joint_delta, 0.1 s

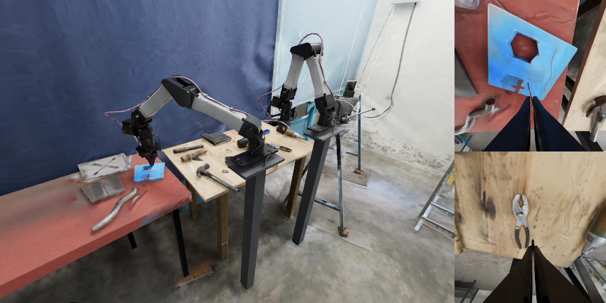R joints -3 119 40 -12 0 -18, 251 -252 100, -2 0 -100, 26 -97 0, 2. L joints 35 158 120 -51 0 38, 406 529 95, 1 1 -100, -4 -100 -1, 4. Camera -487 746 646, 69 -52 -50, -60 -80 0

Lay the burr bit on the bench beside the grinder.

R416516531485500436498 L493525514496496503496
